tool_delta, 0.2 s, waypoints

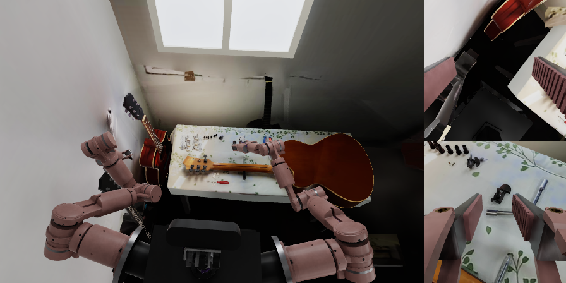R 148 1186 708, -25 79 56, 92 0 40, 35. L -424 1055 522, 3 95 30, 79 -21 58, 81. Camera 1252, 0 85 52, 100 0 0

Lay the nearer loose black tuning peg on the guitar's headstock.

R504499524500500499501 L500500500500500500500
